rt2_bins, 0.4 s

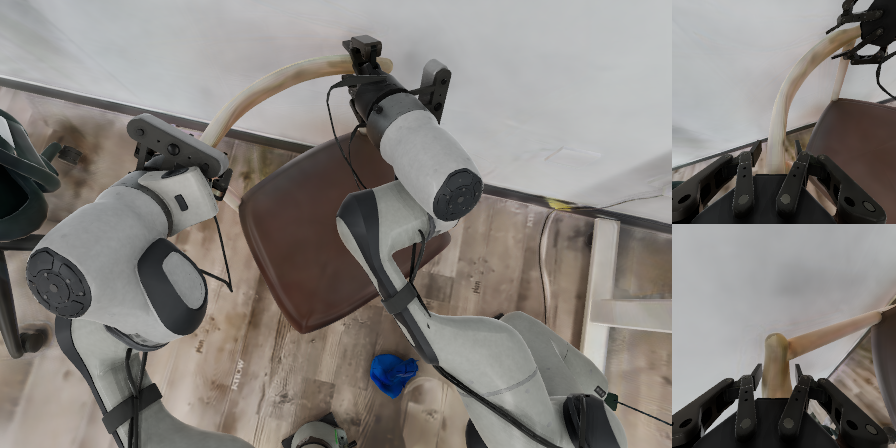R 677 -164 663, 88 -8 -48, -45 24 -86, 56. L 652 122 660, 52 -43 -74, -80 -56 -24, 57. Camera 330 50 1295, 17 -9 -98, -48 -88 0

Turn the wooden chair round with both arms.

0 127 128 129 128 128 127 252 128 128 129 128 128 128 255
